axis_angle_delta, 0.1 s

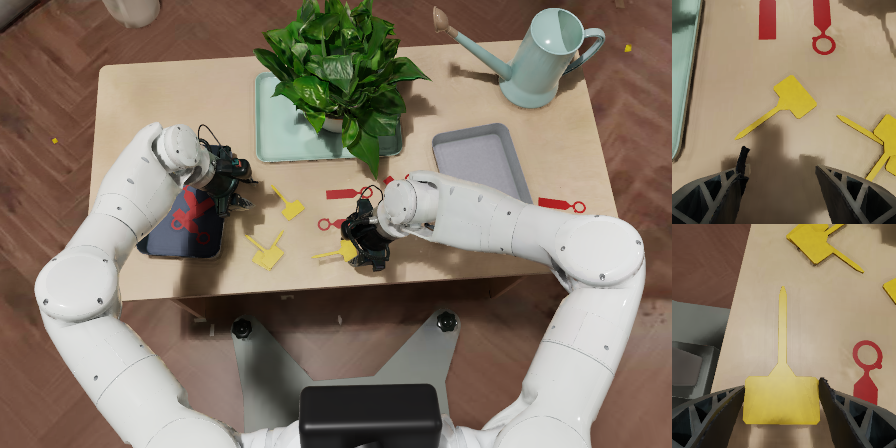R 387 -3 63, -9 45 -89, 98 20 0, 47. L 505 214 80, 1 -45 -89, -100 -3 0, 43. Camera 74 30 1177, 31 0 -95, -1 -100 0

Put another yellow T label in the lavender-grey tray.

right position: 0.7 -1.2 0.4; rotation: 0.04 0.02 -1.00 1.0; gripper: 3.5
left position: -0.3 -1.2 0.0; rotation: 1.00 0.00 0.01 0.2; gripper: 4.3
